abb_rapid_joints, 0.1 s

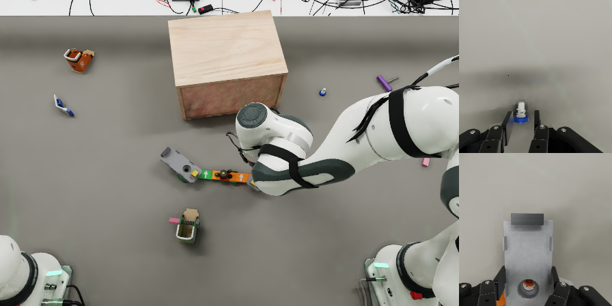R joints 49 18 5 -130 -10 138 100, 297 -138 46, -3 -18 -98, -61 -78 16, 57. L joints 9 23 33 -126 -16 133 58, 371 864 58, -15 -11 -98, -7 -99 13, 30. Camera -60 -3 1028, 40 -3 -92, -3 -100 2
T_ROB_R: MoveAbsJ [48.8,17.7,4.6,-130.4,-10.0,138.3,100.2], vmax, fine, tool0;
T_ROB_R: g_MoveTo 56.5;
T_ROB_L: MoveAbsJ [9.4,23.4,33.0,-125.8,-16.5,133.2,58.0], vmax, fine, tool0;
T_ROB_L: g_MoveTo 29.9;

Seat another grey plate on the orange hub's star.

T_ROB_R: g_MoveTo 16.2;
T_ROB_L: MoveAbsJ [11.0,27.4,30.9,-124.5,-18.3,135.7,61.9], vmax, fine, tool0;
